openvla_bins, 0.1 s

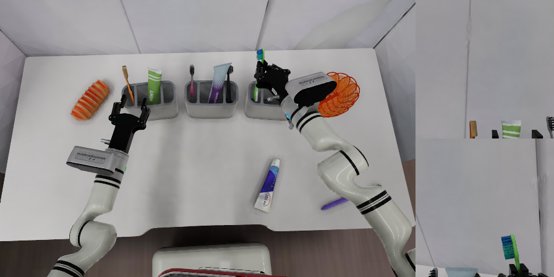R 138 -186 752, -39 -74 55, 92 -29 27, 6. L -187 -90 749, 19 -91 37, 98 17 -8, 48. Camera 877, 1 -30 -95

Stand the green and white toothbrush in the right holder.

129 133 142 127 130 127 0 128 128 128 128 128 128 204
